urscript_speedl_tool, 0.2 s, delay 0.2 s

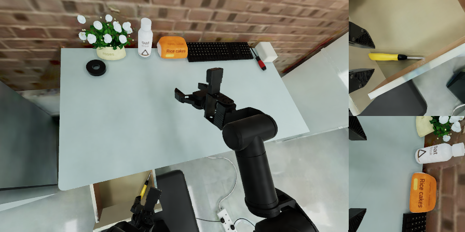R 177 526 365, -32 59 74, 92 2 39, 108. L 40 819 -109, 4 96 28, 95 5 -31, 38. Camera 622, 21 90 38, 97 -23 0

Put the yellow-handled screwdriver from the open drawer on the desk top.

speedl(in_tool([0.000, 0.000, 0.000, 0.00, 0.00, 0.00]), a=5) # right
rq_move(0) # right
speedl(in_tool([-0.001, -0.001, 0.102, 0.00, 0.00, 0.00]), a=5) # left
rq_move(167) # left
